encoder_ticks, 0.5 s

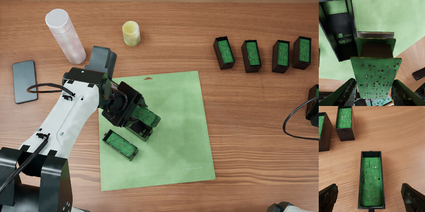R joints -37 85 32 16 -14 -12, 325 -449 93, 76 -26 -59, -33 -94 -1, 75. L joints -12 97 66 -51 33 -63, 300 96 126, 1 -53 -85, 76 -55 36, 34. Camera 45 49 863, 35 -1 -94, -2 -100 1
1625,3014,2411,2226,1887,1912,75,1912,3153,2800,1467,2422,1333,34

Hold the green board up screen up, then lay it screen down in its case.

1625,3014,2411,2226,1887,1912,76,1936,3188,2799,1444,2426,1359,23
